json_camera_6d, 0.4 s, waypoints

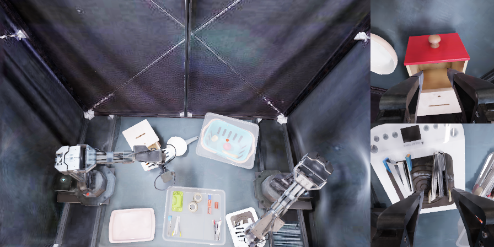R 270 496 1057, -1 44 90, -99 9 -5, 39. L -146 181 1150, -14 24 96, -86 46 -24, 35. Camera 1250, 1 -44 -90
{"right": {"position": [0.270, 0.496, 1.057], "rotation": [0.103, 0.896, -0.432, -0.995, 0.088, -0.055], "gripper": 0.039}, "left": {"position": [-0.146, 0.181, 1.150], "rotation": [0.496, 0.857, -0.139, -0.856, 0.456, -0.243], "gripper": 0.035}}

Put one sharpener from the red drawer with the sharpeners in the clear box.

{"right": {"position": [0.270, 0.496, 1.057], "rotation": [0.102, 0.896, -0.432, -0.995, 0.087, -0.054], "gripper": 0.040}, "left": {"position": [-0.190, 0.128, 1.184], "rotation": [0.545, 0.759, -0.355, -0.838, 0.483, -0.255], "gripper": 0.031}}
